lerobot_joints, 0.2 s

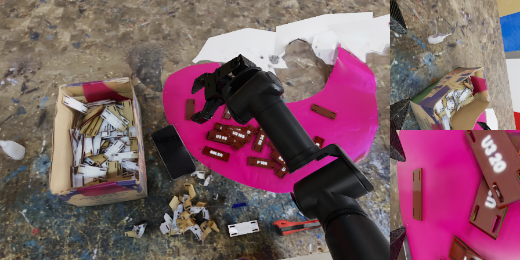R joints -51 -14 34 -58 -166 -24 -73, 594 -52 13, 10 63 -77, -99 16 0, 95. L joints 24 25 72 -152 -3 76 -94, 264 449 241, 75 -29 -59, -35 -94 2, 95. Camera 153 -17 757, 43 -6 -90, -14 -99 0
{"right_j1.pos": -50.6, "right_j2.pos": -13.9, "right_j3.pos": 34.5, "right_j4.pos": -57.9, "right_j5.pos": -166.4, "right_j6.pos": -24.1, "right_j7.pos": -72.6, "right_grip.pos": 100, "left_j1.pos": 24.3, "left_j2.pos": 25.1, "left_j3.pos": 72.3, "left_j4.pos": -151.6, "left_j5.pos": -3.5, "left_j6.pos": 76.0, "left_j7.pos": -94.1, "left_grip.pos": 100}

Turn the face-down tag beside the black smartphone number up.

{"right_j1.pos": -50.0, "right_j2.pos": -13.9, "right_j3.pos": 33.9, "right_j4.pos": -57.6, "right_j5.pos": -167.0, "right_j6.pos": -22.8, "right_j7.pos": -72.0, "right_grip.pos": 100, "left_j1.pos": 24.3, "left_j2.pos": 25.1, "left_j3.pos": 72.3, "left_j4.pos": -151.6, "left_j5.pos": -3.5, "left_j6.pos": 76.0, "left_j7.pos": -94.1, "left_grip.pos": 100}
